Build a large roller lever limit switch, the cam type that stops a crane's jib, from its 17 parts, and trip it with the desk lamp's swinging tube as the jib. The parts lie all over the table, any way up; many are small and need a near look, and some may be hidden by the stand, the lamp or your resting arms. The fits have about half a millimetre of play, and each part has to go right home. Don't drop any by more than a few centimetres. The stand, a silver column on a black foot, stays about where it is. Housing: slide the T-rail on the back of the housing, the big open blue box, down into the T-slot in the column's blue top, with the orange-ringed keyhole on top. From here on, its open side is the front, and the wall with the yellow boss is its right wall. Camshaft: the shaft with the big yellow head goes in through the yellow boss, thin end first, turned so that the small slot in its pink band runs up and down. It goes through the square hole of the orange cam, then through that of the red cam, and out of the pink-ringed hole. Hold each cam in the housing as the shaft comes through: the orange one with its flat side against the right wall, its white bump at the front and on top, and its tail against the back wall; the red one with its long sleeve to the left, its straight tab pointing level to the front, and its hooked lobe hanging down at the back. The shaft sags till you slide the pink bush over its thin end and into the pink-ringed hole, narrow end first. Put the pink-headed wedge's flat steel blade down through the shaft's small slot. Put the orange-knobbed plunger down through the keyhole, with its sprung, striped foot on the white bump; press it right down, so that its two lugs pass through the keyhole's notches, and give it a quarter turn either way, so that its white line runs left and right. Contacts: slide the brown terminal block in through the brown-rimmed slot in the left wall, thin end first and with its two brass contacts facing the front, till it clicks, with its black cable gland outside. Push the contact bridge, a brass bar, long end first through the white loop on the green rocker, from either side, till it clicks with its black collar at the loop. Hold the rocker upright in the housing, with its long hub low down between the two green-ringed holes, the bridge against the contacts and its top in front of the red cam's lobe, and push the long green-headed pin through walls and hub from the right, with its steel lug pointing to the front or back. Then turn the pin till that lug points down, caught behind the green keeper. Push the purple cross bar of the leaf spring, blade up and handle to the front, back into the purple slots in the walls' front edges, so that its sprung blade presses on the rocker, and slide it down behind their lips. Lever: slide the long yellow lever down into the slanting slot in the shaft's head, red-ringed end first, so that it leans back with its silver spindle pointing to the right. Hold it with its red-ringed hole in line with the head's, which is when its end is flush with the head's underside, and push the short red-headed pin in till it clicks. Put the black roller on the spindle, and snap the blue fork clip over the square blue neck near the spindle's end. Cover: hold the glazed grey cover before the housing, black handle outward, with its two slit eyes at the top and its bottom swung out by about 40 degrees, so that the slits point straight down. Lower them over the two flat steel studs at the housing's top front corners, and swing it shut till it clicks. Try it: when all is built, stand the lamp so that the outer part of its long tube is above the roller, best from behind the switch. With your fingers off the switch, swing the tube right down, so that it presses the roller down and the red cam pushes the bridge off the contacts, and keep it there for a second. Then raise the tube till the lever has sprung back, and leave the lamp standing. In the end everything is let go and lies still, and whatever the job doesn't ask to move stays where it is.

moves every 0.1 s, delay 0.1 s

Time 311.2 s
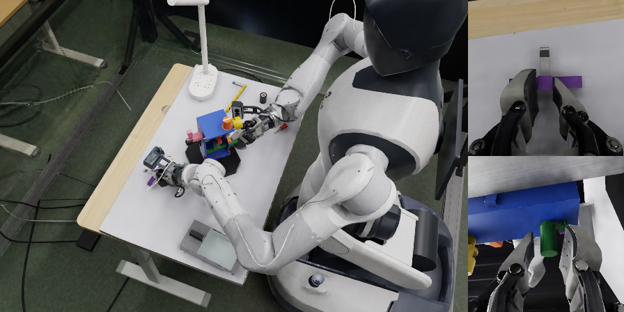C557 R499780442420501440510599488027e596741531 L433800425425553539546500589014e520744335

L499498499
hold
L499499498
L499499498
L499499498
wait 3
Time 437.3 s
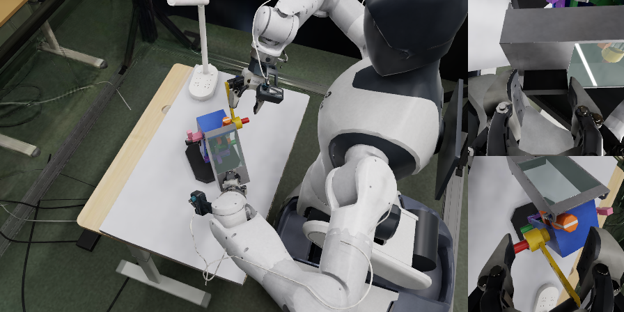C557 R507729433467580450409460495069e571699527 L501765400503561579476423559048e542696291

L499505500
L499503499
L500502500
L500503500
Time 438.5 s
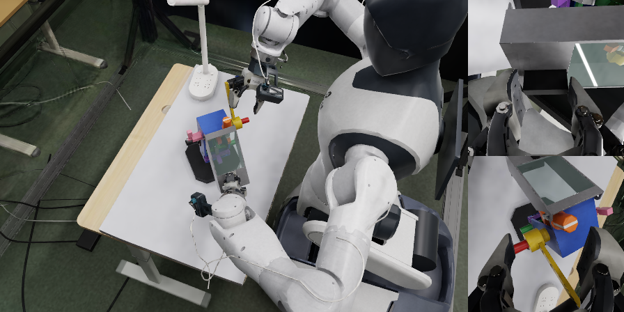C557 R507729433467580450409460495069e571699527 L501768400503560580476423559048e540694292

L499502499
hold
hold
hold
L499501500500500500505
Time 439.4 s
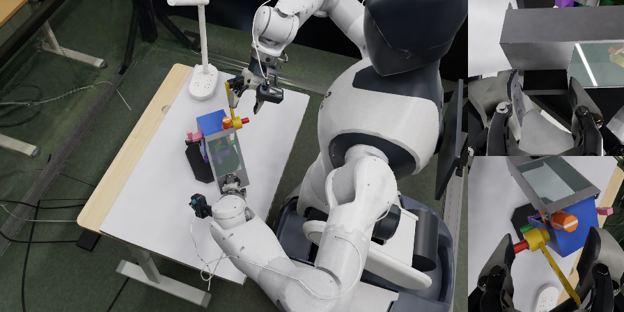C557 R507729433467580450409460495069e571699527 L501769400503561579476423559048e539694293

L497509507507501503500
L497512507507500503500
L498512507508500503500
L498512507508500503500
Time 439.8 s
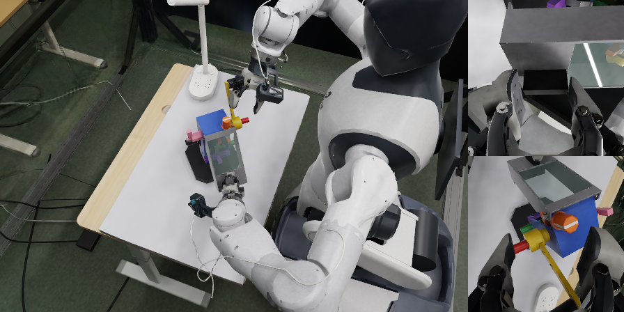C557 R507729433467580450409460495069e571699527 L500771403501552585480416551048e533692296

L498512508508500502500
L497510509508500503500
L497510509508500503500
L496510509508500503500
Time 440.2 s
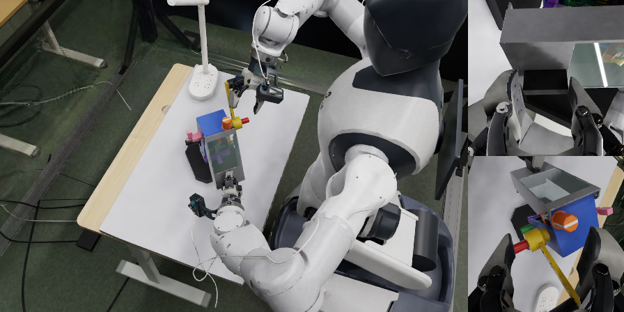C557 R507729433467580450409460495069e571699527 L498775407498539592485409538048e524692303

L496509510508500503500
L496509511507500503500
L495509511507500504500
L495509512508500504500
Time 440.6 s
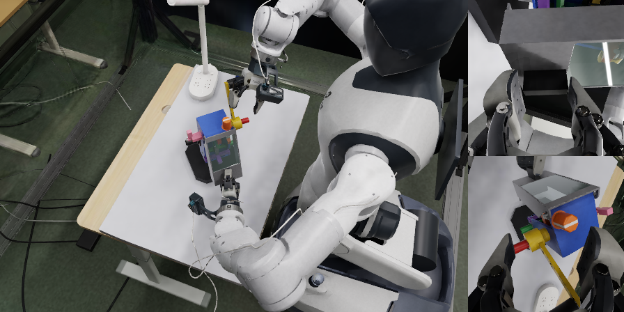C557 R507729433467580450409460495069e571699527 L497777410497528596489405528048e518695308

L495509512508500503500
L495509512507500503500e493525510
L495509513507500503500e496527507
L494507512507500503500
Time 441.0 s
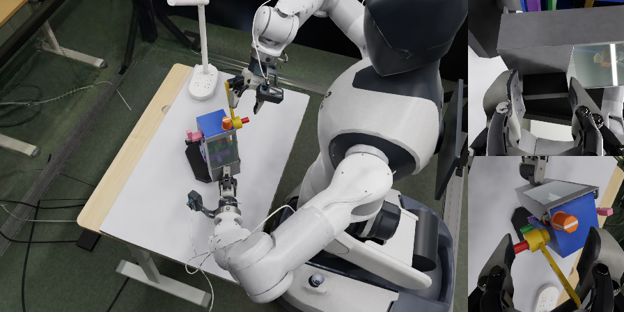C557 R507729433467580450409460495069e571699527 L495778414496516599494401515048e514702313

L495506511506500503500
L496505509505499502500e501520504
L497504505e506517496
L498503503502499500500
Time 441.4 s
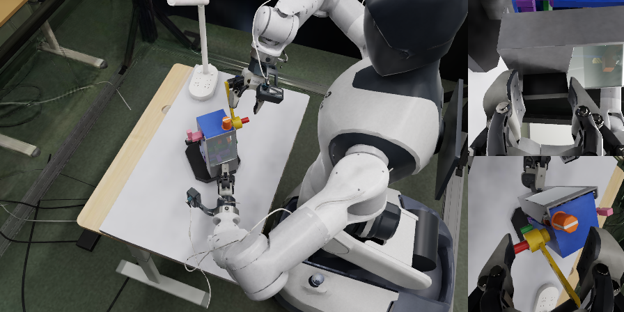C557 R507729433467580450409460495069e571699527 L494780418496506600498400506048e513710316

L498503503502500501500
L498503503
L498503504501500501500e506513497
L498503504502500501500e508515495
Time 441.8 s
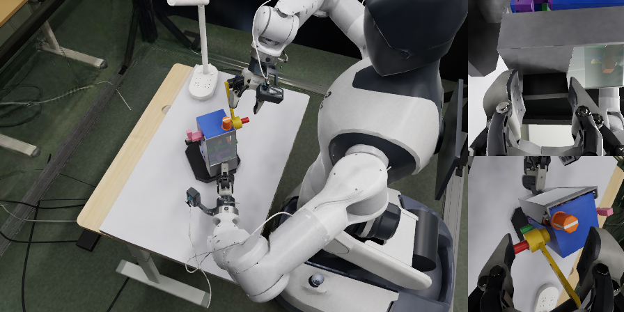C557 R507729433467580450409460495069e571699527 L493780419496504600499400504048e514713315

L497503503
L498503503502499501500
L498503504
L498503503e504510499
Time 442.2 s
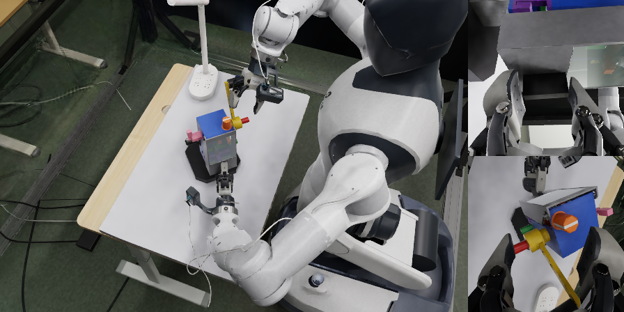C557 R507729433467580450409460495069e571699527 L493780420496500600501400500048e516717314

L498503503e504508498
L498502502
L499503502
L499503502
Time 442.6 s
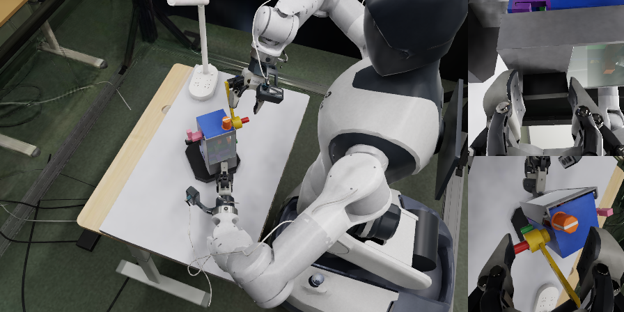C557 R507729433467580450409460495069e571699527 L493780420496500600501400500048e517719314

L499503502
L499503502
L499503502
L498503502
L499503502
L499503502
L499503502
L499502502
L498502503501500500500
L497502505503500501500
L497503506503500502500
L496502507503500502500e506516501
L497502506e506513499
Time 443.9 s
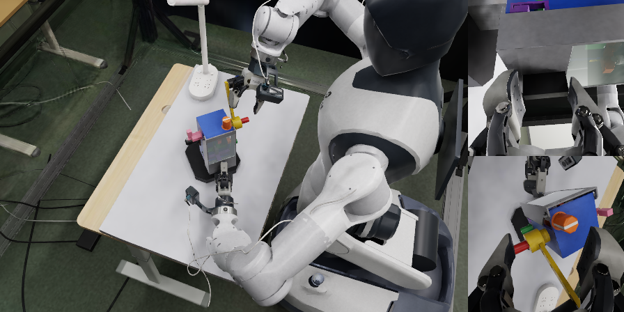C557 R507729433467580450409460495069e571699527 L493780421497496600503400496048e516720315

L497501504
L498502503
L498502503
L498502503
L498501503
L498501503
L498502503
L498502503
L498501503
L498501503
L498502503
L498502503
L498501504501500501500
L497501505504500502500
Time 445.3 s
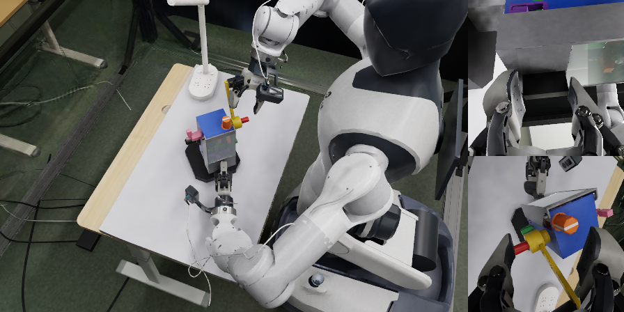C557 R507729433467580450409460495069e571699527 L492781422497494600504400494048e518723315

L498500505503500501500
L499500502e504507500
Le504505498
hold
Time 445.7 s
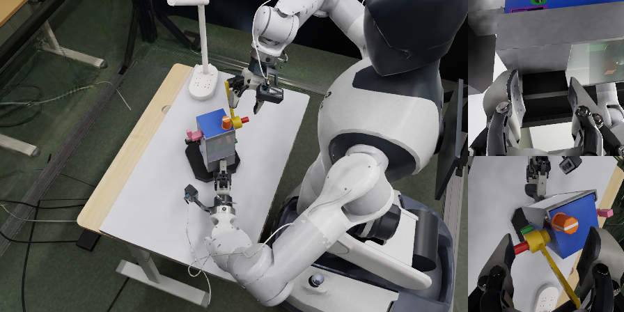C557 R507729433467580450409460495069e571699527 L492781423497492600505400492048e518726316

hold
hold
L499500501500500500514
L499500501500500500512
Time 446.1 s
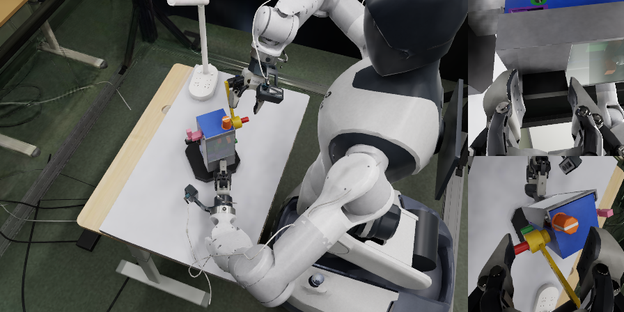C557 R507729433467580450409460495069e571699527 L492781423497492600505400492049e519726316

L500500500500500500509
hold
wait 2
L501501487
L502502476
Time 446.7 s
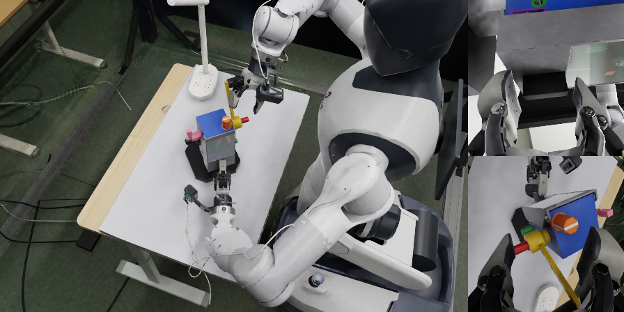C557 R507729433467580450409460495069e571699527 L492781422497491600505401491059e519726315

L500504478
L500504482e514506488
L500502483e514506488
L499503481
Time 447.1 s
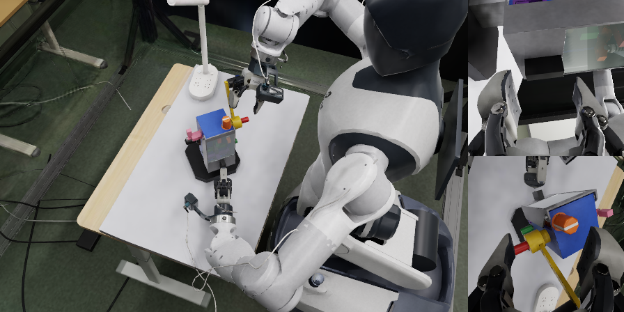C557 R507729433467580450409460495069e571699527 L492781414498491600505401492059e522726311

L499502485
L499501489
L499501491e510506494
L500501492e511507494
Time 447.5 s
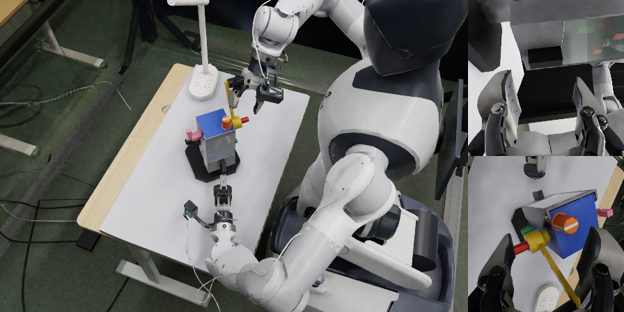C557 R507729433467580450409460495069e571699527 L492782409497492600505400492059e526726308

L499501491
L500502492
L499502492
L500501495e509506496
